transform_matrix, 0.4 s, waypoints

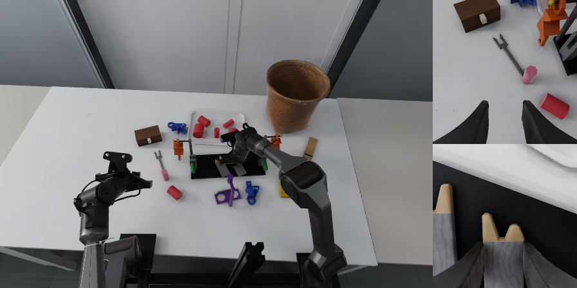R 387 -41 29, 13 7 -99, 46 -89 0, 35. L 218 300 200, 67 -5 -74, -8 -100 -1, 32. Camera -141 24 937, 56 2 -83, 6 -100 2
right matrix: 0.877 0.460 0.134 0.387 0.455 -0.888 0.069 -0.041 0.151 0.000 -0.989 0.029; gripper: 0.035
left matrix: 0.740 -0.084 0.667 0.218 -0.068 -0.996 -0.050 0.300 0.669 -0.008 -0.743 0.200; gripper: 0.032

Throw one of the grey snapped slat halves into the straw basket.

right matrix: 0.810 0.469 0.351 0.388 0.473 -0.877 0.081 -0.055 0.346 0.101 -0.933 0.132; gripper: 0.000
left matrix: 0.739 -0.084 0.668 0.218 -0.069 -0.996 -0.050 0.300 0.670 -0.009 -0.742 0.200
